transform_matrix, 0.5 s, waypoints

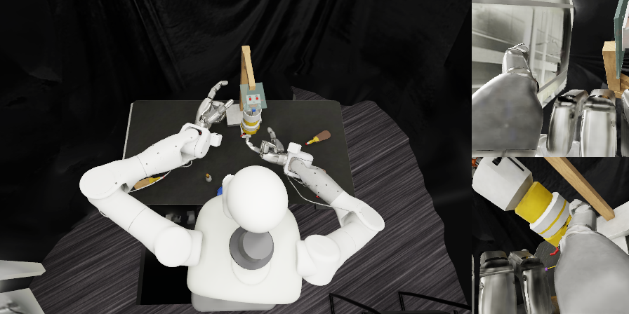R 489 -25 282, 86 44 26, 47 -88 -3, 90, tips -55 -50 201, -53 -156 200, -17 -80 100, 3 -81 93, 21 -87 83. L 515 101 500, 35 -85 39, 92 24 -31, 91, tips -49 53 200, -50 161 198, -13 80 100, 8 81 93, 26 87 83. Camera 1 43 1275, 35 2 -94, 9 -100 1
right matrix: -0.214 0.467 0.858 0.489 -0.149 -0.884 0.444 -0.025 0.965 -0.033 0.259 0.282; gripper: 0.090; thumb: -0.055 -0.050 0.201; index: -0.053 -0.156 0.200; middle: -0.017 -0.080 0.100; ring: 0.003 -0.081 0.093; little: 0.021 -0.087 0.083
left matrix: -0.170 0.921 0.351 0.515 -0.470 0.237 -0.850 0.101 -0.866 -0.310 0.393 0.500; gripper: 0.091; thumb: -0.049 0.053 0.200; index: -0.050 0.161 0.198; middle: -0.013 0.080 0.100; ring: 0.008 0.081 0.093; little: 0.026 0.087 0.083

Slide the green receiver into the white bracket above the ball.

right matrix: -0.651 0.362 0.667 0.472 0.146 -0.803 0.578 -0.029 0.745 0.474 0.470 0.282; gripper: 0.093; thumb: -0.055 -0.051 0.201; index: -0.053 -0.155 0.200
left matrix: -0.168 0.921 0.350 0.515 -0.470 0.237 -0.850 0.101 -0.866 -0.308 0.393 0.500; gripper: 0.094; thumb: -0.049 0.054 0.200
